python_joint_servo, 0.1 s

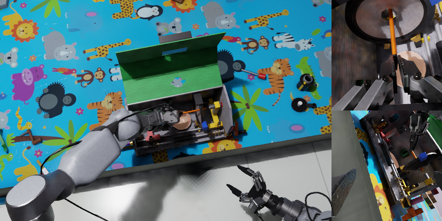R joints -61 35 -44 71 -34 30 57, 306 -189 321, 72 68 -10, 44 -34 83, 100. L joints 8 -60 57 -71 -21 6 26, 552 -47 355, 29 -64 -71, -94 -4 -35, 6. Camera 105 84 1605, 35 -6 -93, -17 -99 0
right.servo_j([-1.059, 0.617, -0.765, 1.239, -0.600, 0.519, 1.002])
right.gripper.move(0.100)
left.servo_j([0.131, -1.050, 1.002, -1.247, -0.373, 0.097, 0.448])
left.gripper.move(0.006)

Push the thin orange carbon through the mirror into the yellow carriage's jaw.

left.servo_j([0.131, -1.059, 1.001, -1.248, -0.373, 0.110, 0.441])
left.gripper.move(0.000)
